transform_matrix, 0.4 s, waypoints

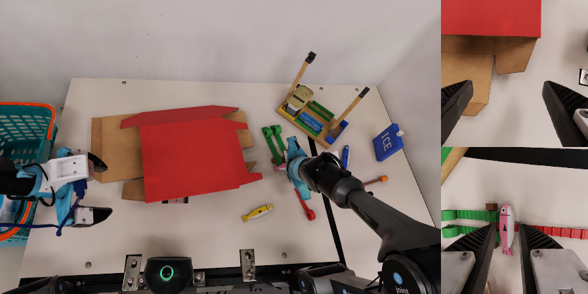R 303 -292 29, 44 -13 -89, -88 -23 -41, 30. L 221 200 89, 16 -59 -79, -98 -19 -5, 92. Camera 2 -1 711, 47 -12 -88, -5 -99 10
right matrix: 0.149 -0.884 0.443 0.303 -0.966 -0.225 -0.125 -0.292 0.210 -0.409 -0.888 0.029; gripper: 0.030
left matrix: 0.126 -0.980 0.156 0.221 -0.784 -0.195 -0.589 0.200 0.608 -0.048 -0.793 0.089; gripper: 0.092

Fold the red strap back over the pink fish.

right matrix: 0.133 -0.910 0.393 0.287 -0.970 -0.200 -0.135 -0.294 0.202 -0.363 -0.909 0.038; gripper: 0.031
left matrix: 0.133 -0.978 0.161 0.221 -0.784 -0.203 -0.587 0.200 0.606 -0.048 -0.794 0.090
